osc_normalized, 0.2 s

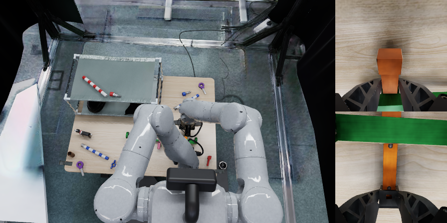R 416 -26 27, -1 0 -100, 2 100 0, 24. L 306 -23 24, 48 -1 -88, 3 100 0, 20. Camera -23 53 1304, 38 2 -92, 5 -100 0

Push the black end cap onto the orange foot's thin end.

[-0.012, 0.002, 0.002, 0.000, 0.000, 0.000, 0.73, -0.012, -0.003, 0.000, -0.001, 0.007, -0.002, 0.83]
